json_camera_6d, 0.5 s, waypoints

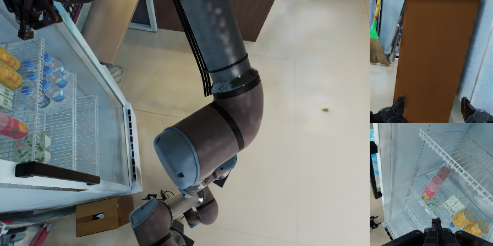R -342 -195 427, -55 61 57, -80 -59 -14, 0. L -292 579 1371, -98 15 14, -12 -97 20, 88. Camera 1630, 0 -35 -94
{"right": {"position": [-0.342, -0.195, 0.427], "rotation": [-0.250, 0.536, -0.807, -0.796, -0.587, -0.143], "gripper": 0.000}, "left": {"position": [-0.292, 0.579, 1.371], "rotation": [-0.168, -0.174, -0.970, -0.122, -0.973, 0.196], "gripper": 0.088}}

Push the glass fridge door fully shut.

{"right": {"position": [-0.284, -0.219, 0.394], "rotation": [-0.250, 0.535, -0.807, -0.797, -0.588, -0.143], "gripper": 0.076}, "left": {"position": [-0.292, 0.579, 1.371], "rotation": [-0.167, -0.174, -0.970, -0.121, -0.973, 0.195], "gripper": 0.088}}
